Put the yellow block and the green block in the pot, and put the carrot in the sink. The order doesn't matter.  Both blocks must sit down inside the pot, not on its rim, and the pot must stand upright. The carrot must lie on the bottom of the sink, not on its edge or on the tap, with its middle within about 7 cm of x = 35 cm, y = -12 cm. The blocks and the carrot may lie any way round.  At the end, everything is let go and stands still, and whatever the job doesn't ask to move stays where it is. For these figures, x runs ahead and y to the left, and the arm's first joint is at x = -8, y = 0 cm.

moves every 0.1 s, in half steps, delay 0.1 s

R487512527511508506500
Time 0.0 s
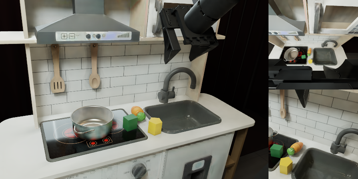C523 R530537391470566569590497543074

R474524552521514512500
R458572562521518514500
R449620558515520511500
R446654552508522507500
R446668552503522504500
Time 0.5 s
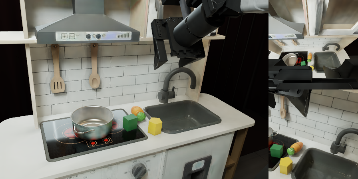C523 R522551399470558576593498537074

R453668547494522499500
R458664543487522497500
R466634542478520492500
R475612536469516490500
R478556541478514494500
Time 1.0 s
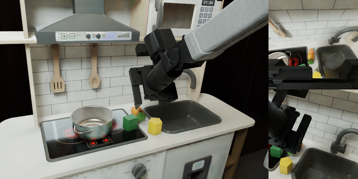C523 R514580405480568571596497529074

R484518542485512497500
R500516518487510497500
R511532496484506493500
R522550477481506490500
R525554472479504488500
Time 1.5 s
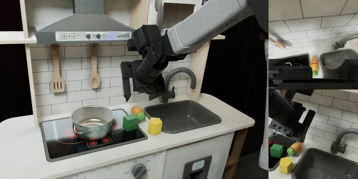C523 R507578414480567572596501527074

R524552477481504490500
R522550477481504490500
R521542481486504491500
R516526487491504494500
R511510494
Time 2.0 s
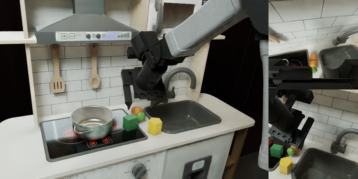C523 R509584411483573566597499526074

R506504499
R504502499
R504502499
hold
hold
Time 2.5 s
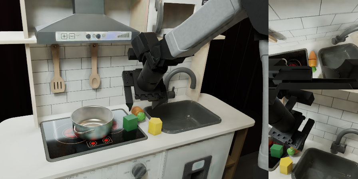C523 R510584411485574566597498524074

hold
hold
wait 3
R490512519505498505500
R481526537512498508500
R480534539509498506500
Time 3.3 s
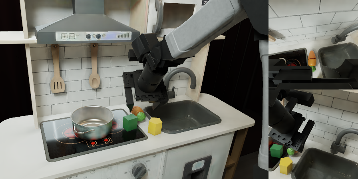C523 R511586411485573566597498524074

R478536533507498505500
R481516524507498505500
R482498522509498506500
R483490518509498506500
R485490515507496505500
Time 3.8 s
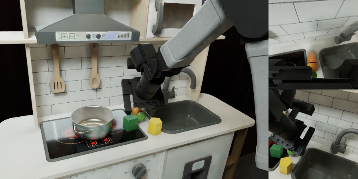C523 R510592414485573567597499523074

R488492513507496503500
R488494511505496503500
R490496510505498503500
R491498506
R495498503
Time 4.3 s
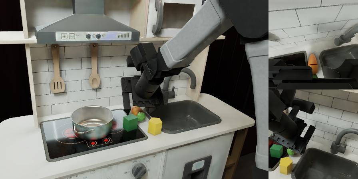C523 R509591416484571569597500523074

R496498501
hold
hold
R498500498500498500460
R496498499500498500460
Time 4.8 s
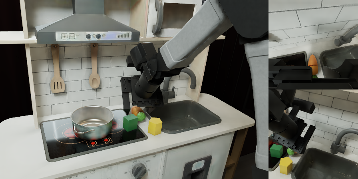C523 R508591416484570569597500523067

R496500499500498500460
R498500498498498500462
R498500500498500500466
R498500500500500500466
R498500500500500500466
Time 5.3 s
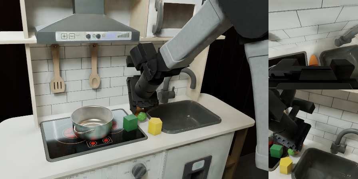C523 R508591416483570569597499524035

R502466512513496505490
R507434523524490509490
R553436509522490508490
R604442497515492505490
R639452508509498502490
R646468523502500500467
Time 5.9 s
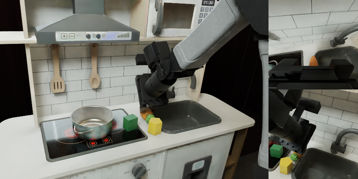C523 R516586417478565572596502528025

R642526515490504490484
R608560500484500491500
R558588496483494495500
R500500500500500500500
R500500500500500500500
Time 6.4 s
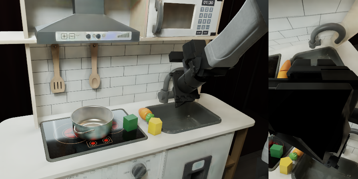C523 R541589424484567573598500522000

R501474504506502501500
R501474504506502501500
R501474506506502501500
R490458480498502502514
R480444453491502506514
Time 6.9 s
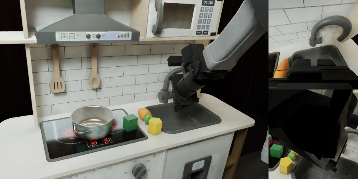C523 R541591424484568571597500522000

R448420429489498508538
R417400417493494514522
R399414417493490514532
R400438421490490512516
R422478449488494509517
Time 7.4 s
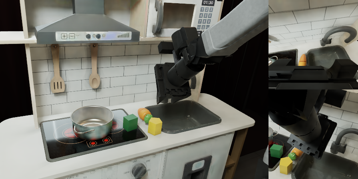C523 R526578413474569568595506531054

R443502471487498505506
R473502489492504502505
R489504496494506499500
R500502492494506499500
R503498493496506499500
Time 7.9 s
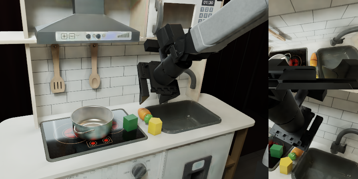C523 R517578409469570564593510535066

R501496494496506499500
R501498494496506499500
R501498494498506498500
R501498496
R504500497
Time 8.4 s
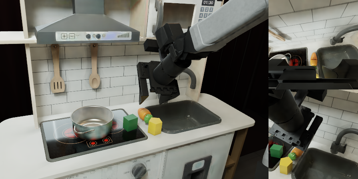C523 R516578408470572563594510533066

R504498499
R502496502
R500494502
R500496502
R500496502
R500496502
R498496500
R498496500
R500496502
R500496500
R500496500
R500496500
R500496500
R500496500
R500496500
hold
R494516511498500500500
R488534523496500499500
R486554530493500497500
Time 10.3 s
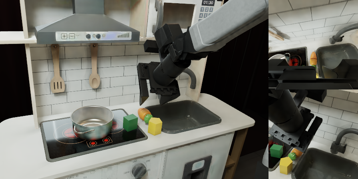C523 R517578408471572563594510532066

R483572534489500496500
R485572528489500496500
R487558525493500497500
R488534521
R490518520
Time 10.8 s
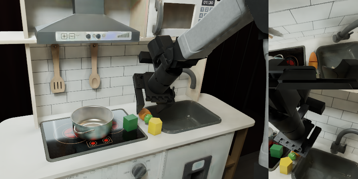C523 R515588411474577558595509531066

R492512518
R491514516
R493516514
R492516512
R494514509
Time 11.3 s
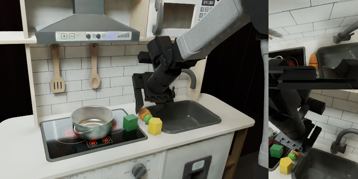C523 R514588413473576559595509531066

R497510505
R498504502
hold
hold
hold
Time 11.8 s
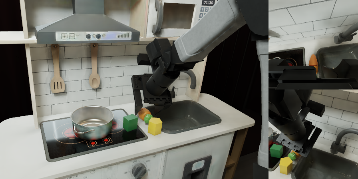C523 R514590414473576559595509531066

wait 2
R500506498
R499510496
R499510496498500500460
R499510496498500498460
R501508494498500498460
R501508494498500498466
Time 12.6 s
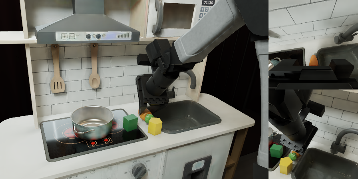C523 R514590414473576559595509531034

R501508494498500498467
R501508494498500498467
R514476507508494500490
R527444521520488500490
R584460513513490495490
R638480504506494489490
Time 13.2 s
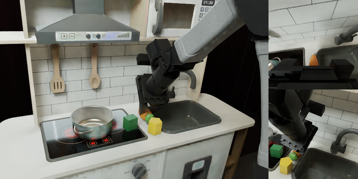C523 R515589415473575560594508533034

R655498507503500487490
R643514511499502486490
R588540508498496488490
R545562509498490492490
R513582505495488495490
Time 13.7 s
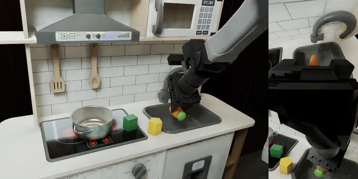C523 R541590420482575563596501527034

R506588501493490497490
R502562502498492498490
R502538508502494500490
R502514508504494501490
R501504504504494501490
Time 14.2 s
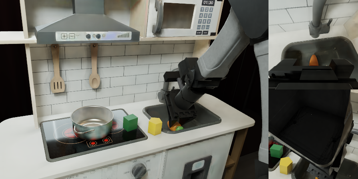C523 R541605422482579559596500529034

R502500502504494501490
R504502497
R503502495
R505504493
R504506491
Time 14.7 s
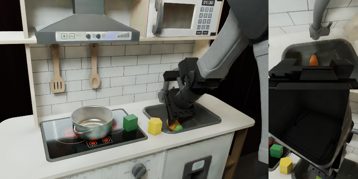C523 R541604423480577561595500531034

R506506491
R505502495
R504500497
R504500497
R504500497
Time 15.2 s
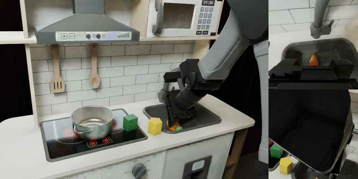C523 R541605422479577560595501532034

R504500497
R504500497
R504500497
R504500497
R504500497
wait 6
R502500498498500498522
R502500498498500498522
R502500498498500500521
hold
R494496501
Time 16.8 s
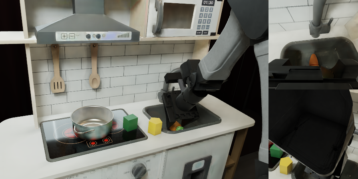C523 R542605421479578559595501532056

R495496503
R495496503
R502466489498502498500
R509438474493502497500
R510398467502506500500
R508370470513508501500
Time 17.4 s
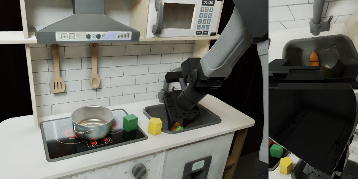C523 R543599418480580557595501532056

R501378457521514504505
R493402438524520505505
R473432412528524508510
R445442401535522511507
R421456414537514513509
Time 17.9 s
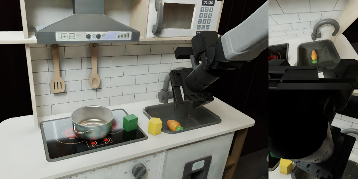C523 R542580405484570570597498525065

R410460441540512516505
R418478480531510514505
R430498498523508512500
R459496517517510511500
R477496519512510508500
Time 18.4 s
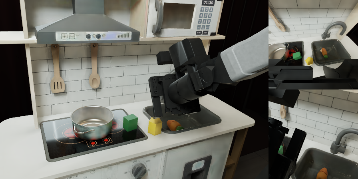C523 R526578391480559578596496527072

R489494517510510508500
R488494513508506507500
R488496511506504507500
R488498509505502505500
R489500506503502505500
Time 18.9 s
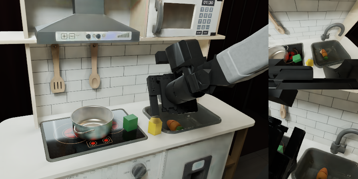C523 R526578393482556581597497523072

R491500504
R496500501
hold
hold
hold
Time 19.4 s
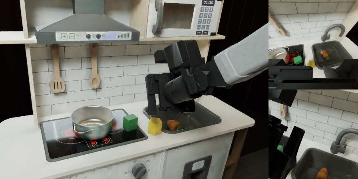C523 R524577394482554582597499522072

hold
R490514512502500502500
R479528525507500503500
R475546526504500501500
R476552523502500502500
R480536523502500502500
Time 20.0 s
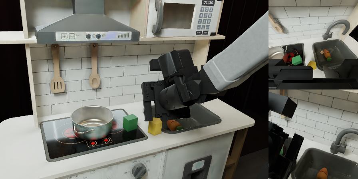C523 R522585395482556581597498523072

R484522522
R487502517505500505500
R489492515505500505500
R492488510
R493490508
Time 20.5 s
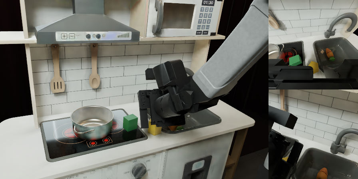C523 R521590397482556581597498523072

R493492508
R493492508
R493492508
R495492507
R495492507
R495494505
R495494505
R495494505
R496496503
hold
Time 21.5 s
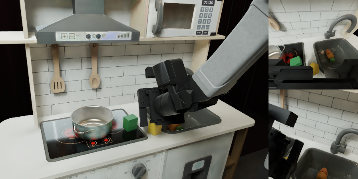C523 R520589398482555582597499522072

hold
hold
R500502500500500500460
R500502500500500500460
R500502500500500500460
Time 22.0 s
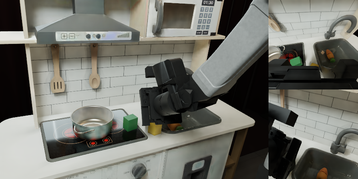C523 R520589398482555582597499522048

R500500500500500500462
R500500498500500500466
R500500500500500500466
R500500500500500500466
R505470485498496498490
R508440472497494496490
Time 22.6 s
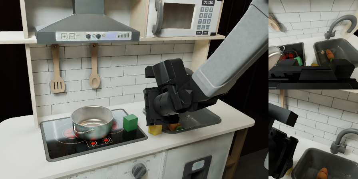C523 R520589398482555582597499522035

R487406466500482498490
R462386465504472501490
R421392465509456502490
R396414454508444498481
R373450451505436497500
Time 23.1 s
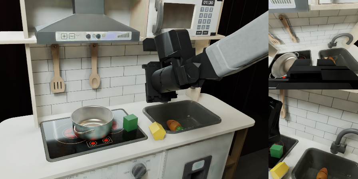C523 R511568396468546583594502534000

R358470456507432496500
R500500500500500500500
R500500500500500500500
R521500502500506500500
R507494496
